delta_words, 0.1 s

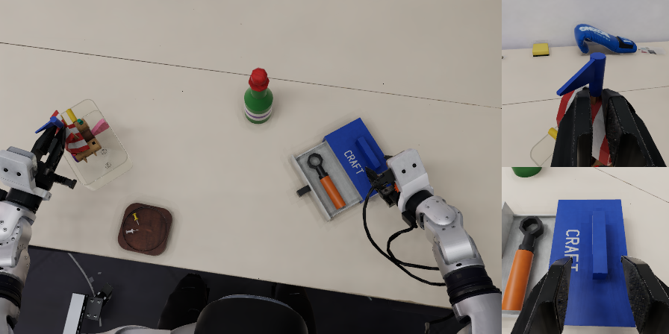R 231 899 239, -40 57 71, 87 -1 50, 38. L -311 788 267, 31 8 95, 95 0 -31, 9. Camera 970, 0 97 25, 100 0 0

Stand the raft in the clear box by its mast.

R right 0 close 1 L left 1 down 6 near 3 tipnear 1 tipleft 1 close 9
